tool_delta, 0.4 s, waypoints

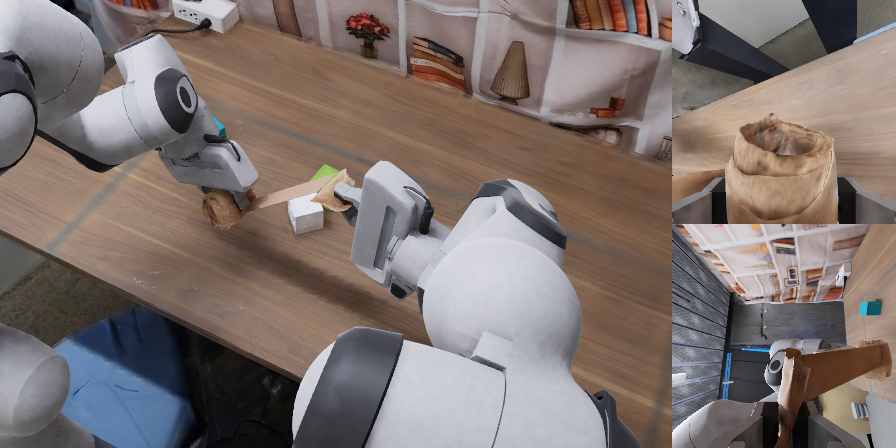R 12 761 628, -77 -9 63, -7 100 5, 8. L -170 944 774, 40 86 -32, -67 51 54, 59. Camera 1110, 0 79 61, 100 0 0

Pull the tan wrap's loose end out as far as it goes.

R510504450500493501492 L512536501483497494494
